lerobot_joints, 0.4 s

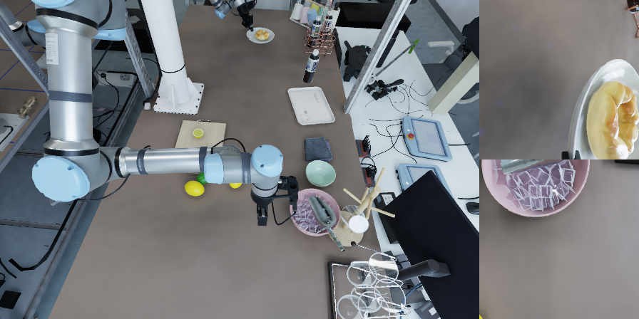R joints 88 -92 98 -91 133 1, 484 -783 223, 3 0 -100, 5 -100 0, 88. L joints -49 -78 -61 -214 -108 -116, 385 693 73, 49 -51 -71, 49 -51 71, 6. Camera 428 -1129 1017, -3 57 -82, 100 8 1
{"right_j1.pos": 88.3, "right_j2.pos": -92.3, "right_j3.pos": 98.3, "right_j4.pos": -91.3, "right_j5.pos": 133.4, "right_j6.pos": 1.4, "right_grip.pos": 100, "left_j1.pos": -48.9, "left_j2.pos": -77.8, "left_j3.pos": -61.0, "left_j4.pos": -214.1, "left_j5.pos": -108.1, "left_j6.pos": -116.4, "left_grip.pos": 7}

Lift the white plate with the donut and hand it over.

{"right_j1.pos": 88.3, "right_j2.pos": -92.3, "right_j3.pos": 98.3, "right_j4.pos": -91.3, "right_j5.pos": 133.4, "right_j6.pos": 1.4, "right_grip.pos": 100, "left_j1.pos": -49.0, "left_j2.pos": -76.6, "left_j3.pos": -64.4, "left_j4.pos": -211.8, "left_j5.pos": -108.1, "left_j6.pos": -116.5, "left_grip.pos": 0}
